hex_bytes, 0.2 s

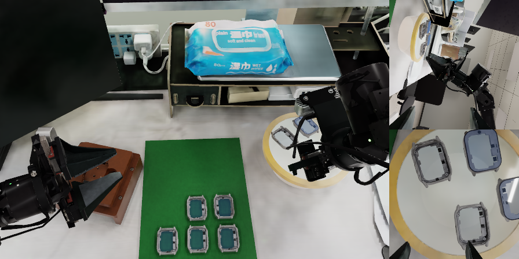R 214 500 303, -11 92 37, 94 -2 33, 46. L -121 422 243, 89 10 44, -1 -97 22, 48. Camera 604, 0 80 60, 100 0 0

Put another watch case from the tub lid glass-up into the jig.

7F78907F581A80C7CC7C6800800800800800800754
